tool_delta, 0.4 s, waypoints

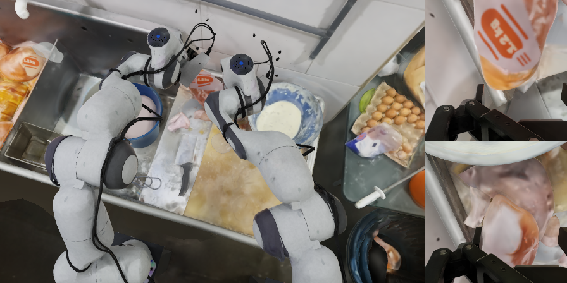R 72 1117 530, -2 98 18, -52 14 -84, 86. L -100 1127 643, 19 96 21, -62 28 -73, 88. Camera 1518, 0 95 30, 100 0 0

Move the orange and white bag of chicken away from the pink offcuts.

R494495554500500499501 L490490553499499501501
